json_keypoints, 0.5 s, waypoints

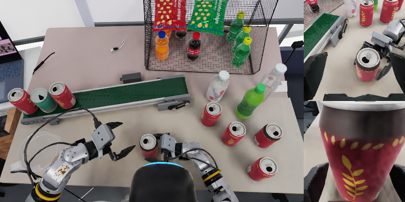R 243 50 35, 9 97 -24, 100 -10 -2, 81. L 230 113 210, 53 -75 -40, -83 -55 -7, 81. Camera 10 -6 853, 47 6 -88, 4 -100 -4
{"right": {"points": [232.5, -65.7, 64.8, 193.0, 55.0, 36.2, 293.3, 45.4, 34.6]}, "left": {"points": [166.7, 202.5, 258.0, 188.6, 84.9, 207.0, 272.1, 140.5, 213.6]}}

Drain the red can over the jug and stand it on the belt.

{"right": {"points": [234.3, -61.0, 65.7, 209.9, 58.2, 37.5, 279.2, 52.0, 36.9]}, "left": {"points": [167.2, 202.7, 257.3, 188.8, 84.8, 206.4, 273.1, 141.2, 212.9]}}
